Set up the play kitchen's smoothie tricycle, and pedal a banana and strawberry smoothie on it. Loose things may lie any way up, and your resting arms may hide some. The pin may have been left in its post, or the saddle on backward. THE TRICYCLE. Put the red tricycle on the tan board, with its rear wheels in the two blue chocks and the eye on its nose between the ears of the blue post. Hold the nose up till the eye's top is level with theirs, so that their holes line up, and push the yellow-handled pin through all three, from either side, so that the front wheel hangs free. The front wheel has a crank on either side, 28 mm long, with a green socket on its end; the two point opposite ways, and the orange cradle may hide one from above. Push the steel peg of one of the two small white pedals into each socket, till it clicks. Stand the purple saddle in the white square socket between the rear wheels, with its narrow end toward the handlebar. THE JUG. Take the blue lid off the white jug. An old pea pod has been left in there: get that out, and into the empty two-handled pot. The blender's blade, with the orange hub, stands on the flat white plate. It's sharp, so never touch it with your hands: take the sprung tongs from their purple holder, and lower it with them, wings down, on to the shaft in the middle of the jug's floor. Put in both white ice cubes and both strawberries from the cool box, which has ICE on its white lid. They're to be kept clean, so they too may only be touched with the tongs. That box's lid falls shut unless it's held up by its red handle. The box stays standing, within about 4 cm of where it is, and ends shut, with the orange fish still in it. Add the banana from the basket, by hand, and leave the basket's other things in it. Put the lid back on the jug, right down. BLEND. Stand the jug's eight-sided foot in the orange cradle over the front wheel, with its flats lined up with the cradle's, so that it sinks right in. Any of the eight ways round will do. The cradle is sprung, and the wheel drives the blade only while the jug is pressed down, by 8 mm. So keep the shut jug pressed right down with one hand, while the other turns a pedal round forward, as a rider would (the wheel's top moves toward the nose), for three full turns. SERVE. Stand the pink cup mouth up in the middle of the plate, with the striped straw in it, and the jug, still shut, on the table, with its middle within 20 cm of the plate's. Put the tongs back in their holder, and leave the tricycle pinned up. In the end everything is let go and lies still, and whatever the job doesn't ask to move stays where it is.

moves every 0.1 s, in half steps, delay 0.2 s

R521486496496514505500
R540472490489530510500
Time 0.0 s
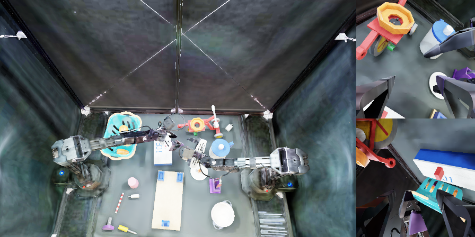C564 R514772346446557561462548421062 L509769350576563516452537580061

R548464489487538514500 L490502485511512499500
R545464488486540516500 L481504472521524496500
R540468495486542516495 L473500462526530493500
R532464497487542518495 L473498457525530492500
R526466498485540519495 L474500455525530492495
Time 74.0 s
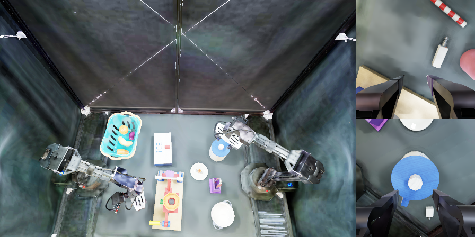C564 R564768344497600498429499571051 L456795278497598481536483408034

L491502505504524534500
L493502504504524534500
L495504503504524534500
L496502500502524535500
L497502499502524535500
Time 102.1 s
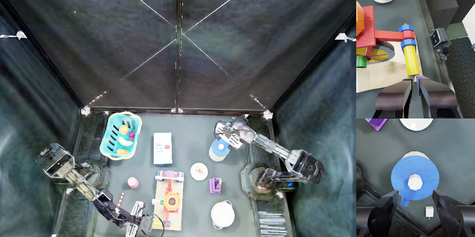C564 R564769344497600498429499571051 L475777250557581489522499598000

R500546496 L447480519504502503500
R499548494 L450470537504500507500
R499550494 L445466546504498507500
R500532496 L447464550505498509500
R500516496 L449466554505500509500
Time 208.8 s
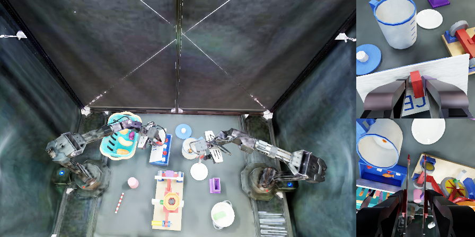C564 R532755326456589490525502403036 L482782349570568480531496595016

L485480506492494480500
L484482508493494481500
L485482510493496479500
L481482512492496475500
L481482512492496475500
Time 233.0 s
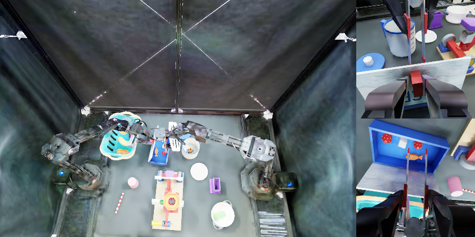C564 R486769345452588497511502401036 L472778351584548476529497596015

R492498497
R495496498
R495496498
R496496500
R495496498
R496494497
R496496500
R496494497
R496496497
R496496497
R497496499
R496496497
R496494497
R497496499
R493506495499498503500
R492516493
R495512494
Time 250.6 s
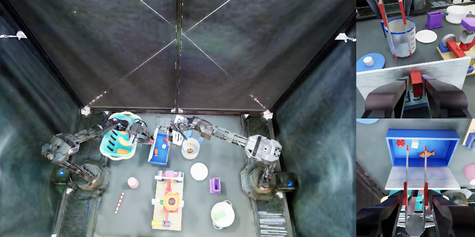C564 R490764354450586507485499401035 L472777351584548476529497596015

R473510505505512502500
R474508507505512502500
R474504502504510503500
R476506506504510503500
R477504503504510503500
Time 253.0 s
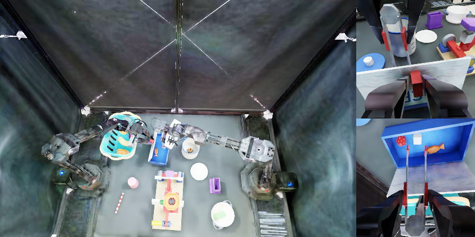C564 R484771356450585518467501406035 L472777351584548476529497596015

R493528495
R493534495
R492542493
R491540491
R493534495
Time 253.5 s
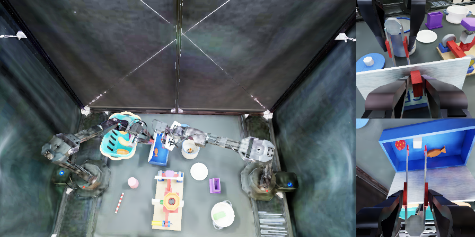C564 R484776355449584519467501406035 L472777351584548476529497596015

R493530495
R493530495
R493526495
R494526492
R493520495
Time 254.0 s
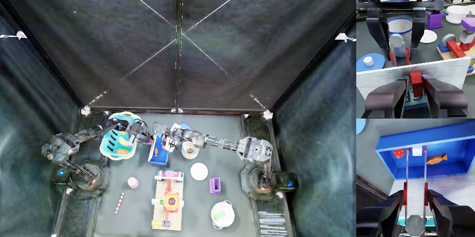C564 R484782355449584519467501406035 L472777351584548476529497596015

R494518492
R495518491
R499514498
R499510503
R500510500
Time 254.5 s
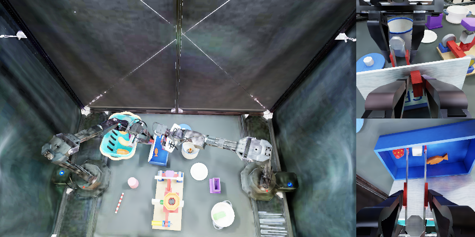C564 R484783355447583520467501406035 L472777351584548476529497596015

R498510501
R498508501
R498506501
R498508501
R496508502
R498510501
R496508502
R496508502
R498510501
R498508501
R496508502
R498512501
R498510501
R498510501502500499490
R498510501
R498508501502500499468
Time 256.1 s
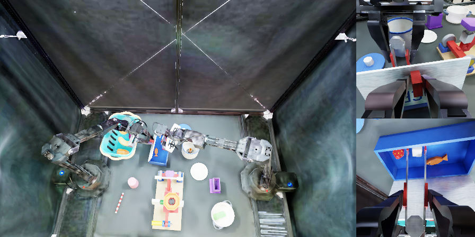C564 R484783355448583519468501405034 L472777351584548476529497596015

R498508501502500499470
R498508501502500499470
R498510501501500497470
R497510499
R497510499
R496510500
R498510501
R496508500
R496510500
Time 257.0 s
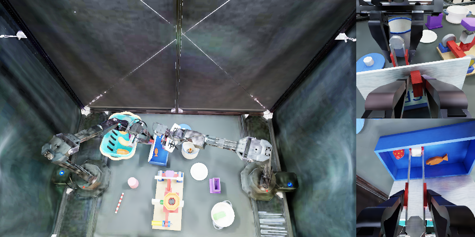C564 R484783355448583519467501406031 L472777351584548476529497596015

R496508500
R496508500
R496508500
R496508500
R496508500
R496508500
R496508500
R496510502
R497510499
R498510501
R497508499
R498472501
R500438500
R503406501501502502490
R504380503502506508490
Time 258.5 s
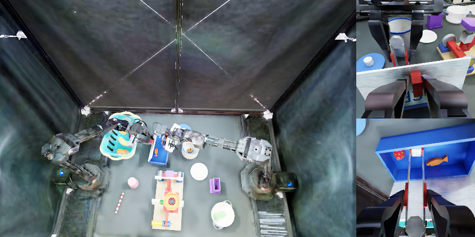C564 R485782355450585519467502406031 L472777351584548476529497596015

R525364501503518510490
R546364498504528507490
R564378494505534506490
R571396490505538506490
R577426487505538506490
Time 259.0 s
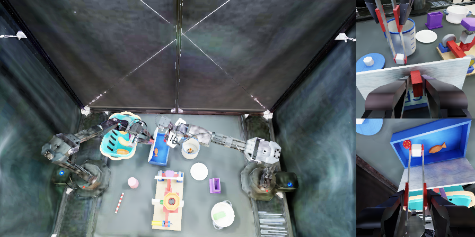C564 R491762356453585525455501411031 L472777351584548476529497596015

R578446489505538504490
R554466492504524503490
R553478493504524500490
R555484494503528501490
R550486492503524501490
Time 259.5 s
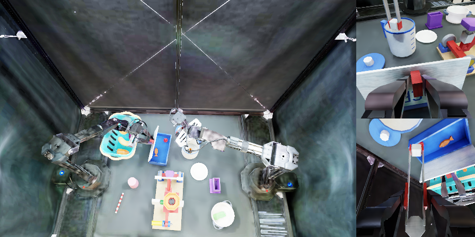C564 R506750354460583538432500427031 L472777351584548476529497596015

R540498495503518501490
R531512495504514500490
R524514494503510501490
R521514496503508501490
R514506497504506503490
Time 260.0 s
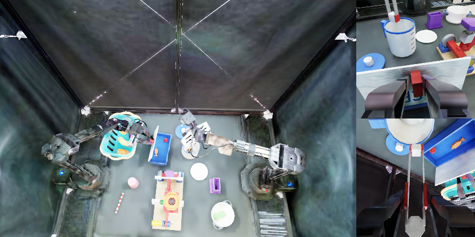C564 R516750353467583544420501440031 L472777351584548476529497596015

R512508496504506503490
R509506495503506501490
R510508497
R512506496503504501490
R505504497
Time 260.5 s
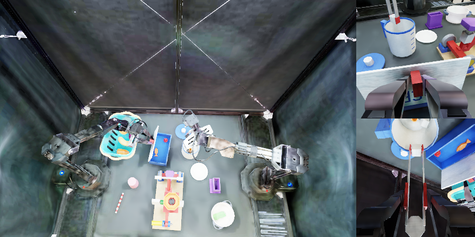C564 R520753353470583547416501445031 L472777351584548476529497596015

hold
R497498499
hold
hold
R497496499
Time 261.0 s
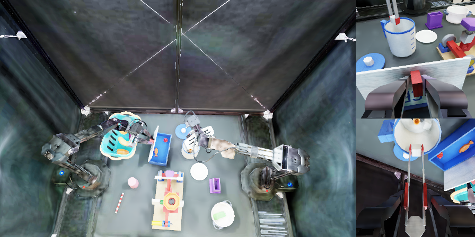C564 R521754352471583547415501447031 L472777351584548476529497596015

R496496497
R497496499
R497496499
R497496499
hold
R497496499
R497496499
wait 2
R497498499
R497502499
R496512497503498501490
R496538505
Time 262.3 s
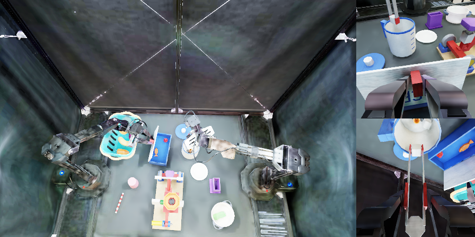C564 R521754352471583548415501447031 L472777351584548476529497596015

R495564512502500499490
R494578514
R492580515
R495578516
R494570514
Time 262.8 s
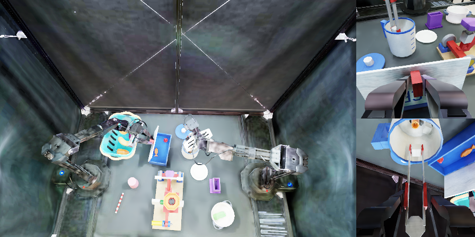C564 R520764353470582548416501446031 L472777351584548476529497596015

R498552514
R499544512
R500540513
R500538509
R500532509
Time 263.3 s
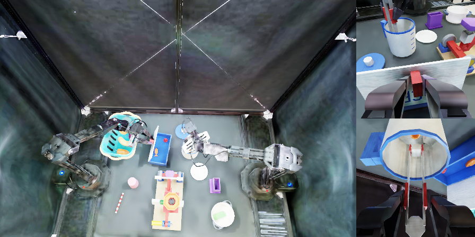C564 R519775355470582548416501446031 L472777351584548476529497596015

R502528508
R502524508
R502520508
R503514505
R504510507
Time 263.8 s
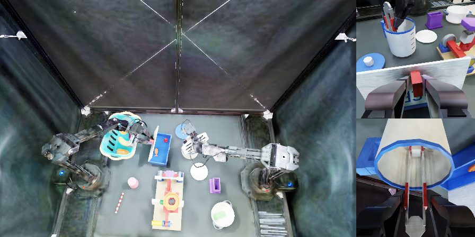C564 R518780355470582549416501446031 L472777351584548476529497596015

R502504504
R501502502500500500490
R502504499498500501506
R501504502
R503506501499502498508
R504504503
R502502504
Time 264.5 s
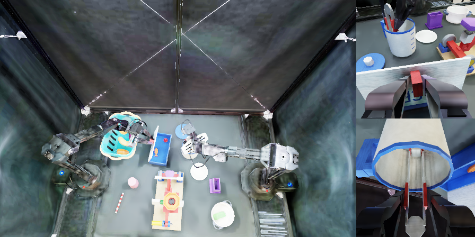C564 R518781355469582548416500446031 L472777351584548476529497596015

R502504504
R502504504500500500514
R502504504
R502504504500500500495
R502506504499500498488
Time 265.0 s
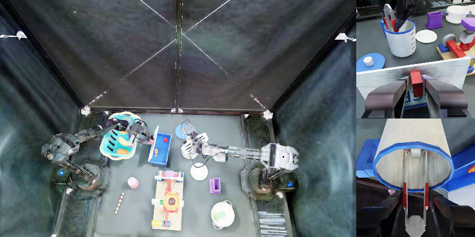C564 R518781355469582548416500446040 L472777351584548476529497596015

R502504504500502500492
R502504504
R502504504
R502504504
R502504504501500497507
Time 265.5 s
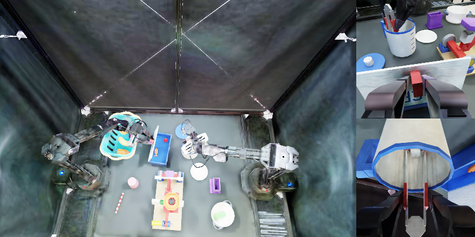C564 R518781355469582548416500446035 L472777351584548476529497596015

R502506504
R502506504
R502506504
R502506504
R502506504
R502504504
R502504504
R502504504
R503506501
R500504500
R500504500
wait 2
R504466495
R506430490
R505398488
R501380484501498506500
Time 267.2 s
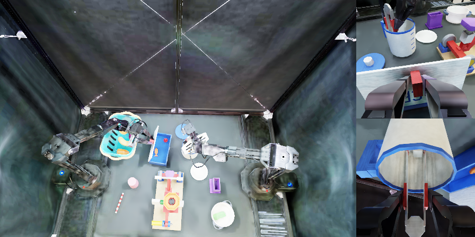C564 R519780355472583548415502447035 L472777351584548476529497596015

R502378481502498508500
R501380479501498506500
R470406495501490506500
R440436511500484504500
R437460517500484504500
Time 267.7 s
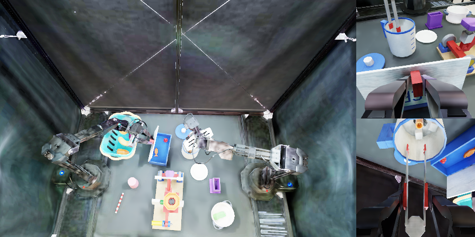C564 R521759353472583548416503446035 L472777351584548476529497596015

R434484525500486504500
R428498531500484504500
R424506531500482504500
R423510529498480505500
R423514526498482505500
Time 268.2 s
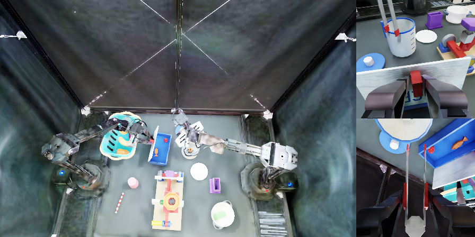C564 R507756357467584544423503436035 L472777351584548476529497596015

R428512526499484507500
R448500518501488506500
R461498516501492506500
R465500511501492506500
R466504513501492506500
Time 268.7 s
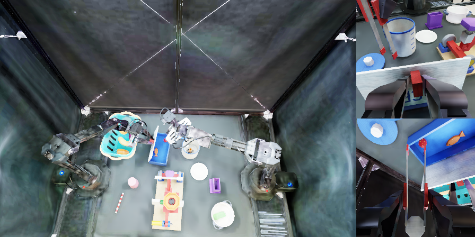C564 R495763362463585538432503427035 L472777351584548476529497596015

R471498513501494506500
R474492511502496508500
R478490509502496508500
R478486509502496508500
R480486510501496506500
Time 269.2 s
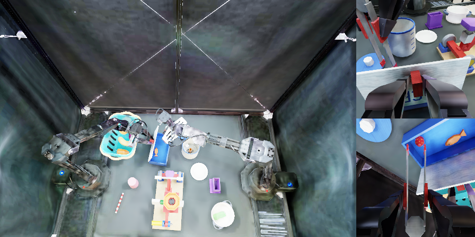C564 R490768364461585536435503424035 L472777351584548476529497596015

R481486507501496506500
R481484507502498508500
R485480506502498508500
R489476506502500508500
R491474505502500508500
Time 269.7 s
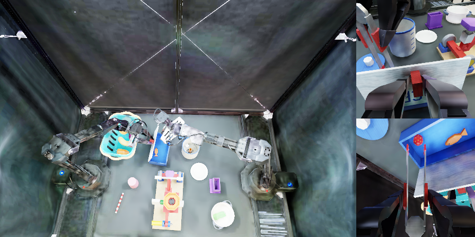C564 R487771365461585535437502422035 L472777351584548476529497596015

R492474502502500508500
R492474502501500506500
R493476504503498505500
R493474504503500505500
R494476501501500506500
R495474503502500508500
R494476501502500508500
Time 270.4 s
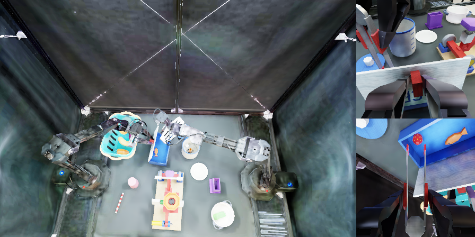C564 R487771365460585535437502422035 L472777351584548476529497596015

R494474501502500508500
R496476500501500506500
R496476502
R496478502
R496474500501500506500
R496476502
R496476502
R496474502501500506500
R497474504503500505500
R496476502503500505500
R495476503501500506500
R494476501501500506500
R494474501501500506500
R494480501503500510500
R491484496506498515500
R493508495504498512500
